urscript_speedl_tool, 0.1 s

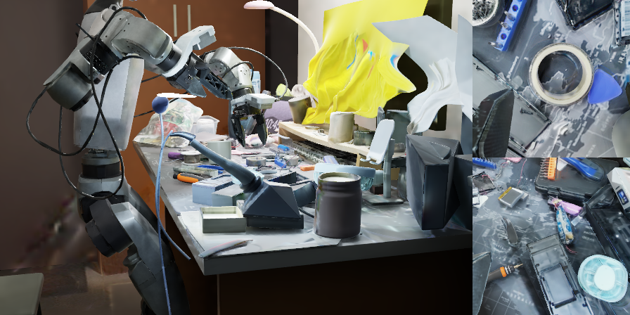R -41 74 1074, 66 59 47, 57 2 -82, 82. L 40 216 1405, 21 93 -29, -78 -2 -63, 62. Camera 273, 0 18 98, 100 1 0

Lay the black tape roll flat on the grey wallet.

speedl(in_tool([0.000, 0.000, 0.000, 0.00, 0.00, 0.00]), a=5) # right
rq_move(0) # right
speedl(in_tool([-0.013, -0.015, 0.068, 0.13, 0.02, -0.36]), a=5) # left
rq_move(60) # left
